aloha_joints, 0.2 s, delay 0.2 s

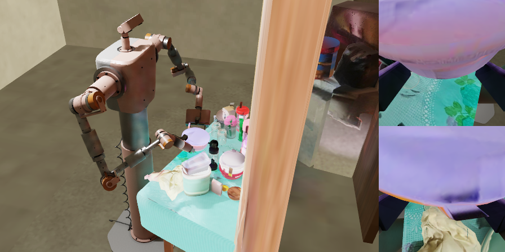R joints 114 -79 -134 -102 40 69 -19, 315 18 158, 26 66 -71, 93 -37 0, 78. L joints -87 -48 144 -125 -41 35 25, 325 146 158, 21 -80 -56, -97 -24 -1, 78. Camera 862 -1479 1394, -28 78 -56, 94 34 0
[-1.523, -0.846, 2.515, -2.183, -0.712, 0.613, 0.445, 1.00, 1.996, -1.385, -2.344, -1.788, 0.702, 1.197, -0.330, 1.00]

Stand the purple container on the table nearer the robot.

[-1.328, -0.860, 2.469, -2.144, -0.549, 0.540, 0.426, 1.00, 1.968, -1.408, -2.436, -1.658, 0.700, 1.088, -0.415, 1.00]
